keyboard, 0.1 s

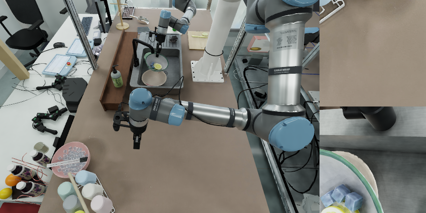R -17 845 1119, -20 92 -35, -11 33 94, 7. L -104 728 333, -13 99 -1, 0 1 100, 87. Camera 1003, 0 81 58, 100 -1 0

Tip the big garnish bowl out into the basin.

R> d1 r1 w6 i1 q2 j2 x7
